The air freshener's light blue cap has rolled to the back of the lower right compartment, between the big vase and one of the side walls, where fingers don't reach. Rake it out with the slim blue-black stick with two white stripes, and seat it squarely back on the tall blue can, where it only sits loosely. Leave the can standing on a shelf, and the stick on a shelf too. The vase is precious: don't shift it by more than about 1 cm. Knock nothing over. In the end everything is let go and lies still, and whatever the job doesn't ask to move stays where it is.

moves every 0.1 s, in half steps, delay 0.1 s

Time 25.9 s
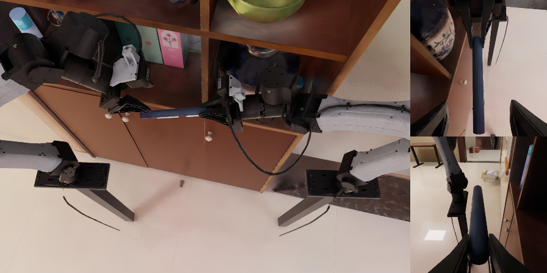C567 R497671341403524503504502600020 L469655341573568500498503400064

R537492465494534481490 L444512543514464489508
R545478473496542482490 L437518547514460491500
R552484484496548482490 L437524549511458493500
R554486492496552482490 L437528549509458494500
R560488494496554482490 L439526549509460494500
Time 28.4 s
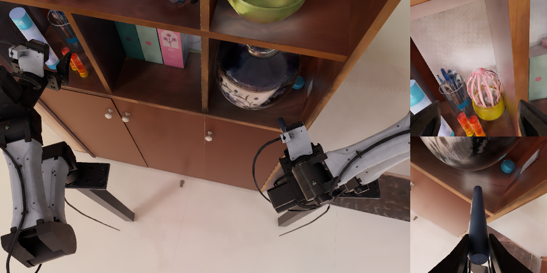C567 R560695329503564577592468523020 L403663383519510598595522479076

R541522591544530488490 L409532541507450476500
R530510567535518490490 L408536539506450474500
R520500541524506490490 L410536537506450474500
R514494524515498493490 L409538533506450474500
R514498517512498491490 L414538530506452474500
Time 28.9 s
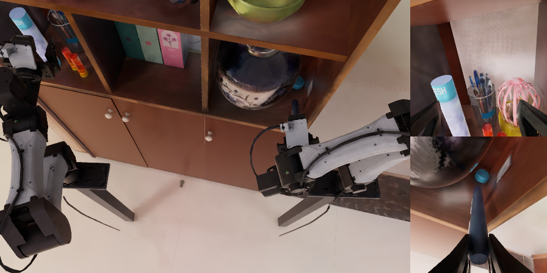C567 R564699340519550584593463502020 L389664391494497600599514506076

R516500517510500491490 L433536519503462479500
R516500515508500492490 L450544513496472480500
R518500514508500490490 L463544510493478485500
R518500514508500490490 L474542510493484487500
R518500514508500490490 L477540509493486489500
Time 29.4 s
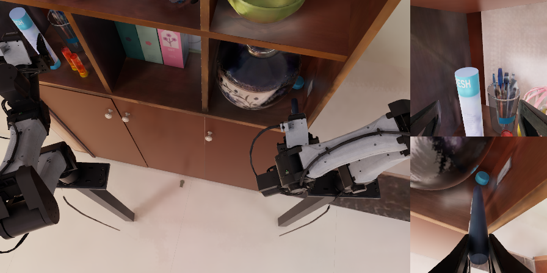C567 R564699340518550585593463502020 L380669396477496597597505523076

R518500514508500490490 L481536506493488489500
R518500514508500490490 L485532505494490491500
R513500511506500492490 L487530505496490491500
R506500507505498495490 L487528505496490491500
R503500503 L487530505494490491500
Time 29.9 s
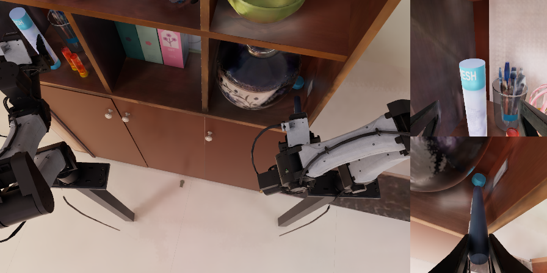C567 R566699342519547586592461501020 L377673398473500596596503527076

L492524502496492493500
L494516499499494494500
L498512498499494496500
L498514498499494496500
L498514498499494496500
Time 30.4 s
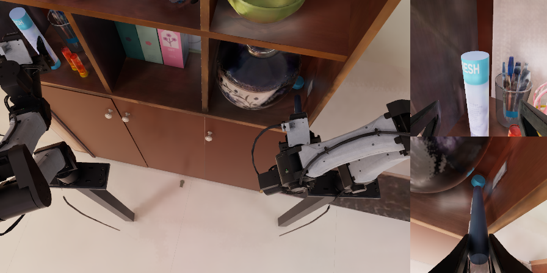C567 R566699342519546587592460501020 L376675399471503596596502529076

L500516498499496494500
L500516498499496494500
L500516498499496494500
L500516498
L500514498
L500514500
L500512500
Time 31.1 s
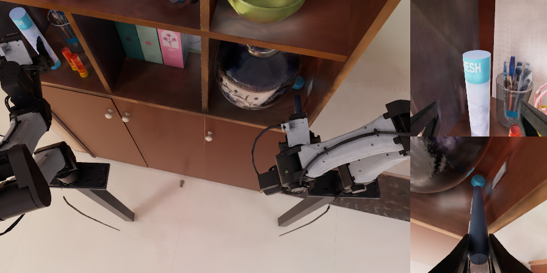C567 R566699342519546587591460501020 L376676398470503595595501530076

L500510500
L500508500
L500508500
L502508500
L502508500
L500508500
L500508500
L500508500
L500508500
L500508498
R489504515508502508490 L500508500
R478508532514506517490 L500508500
R480514548521510520490 L500506500
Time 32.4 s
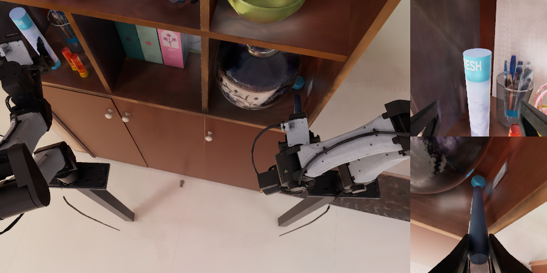C567 R565700343519545587592462499020 L375676398470504595595501530076

R488512556525514519490 L502506500
R495512561526516517490 L502506500
R496510556527516519490 L502506498
R499504541519510512490 L500506498
R500502535517508512490 L500504498
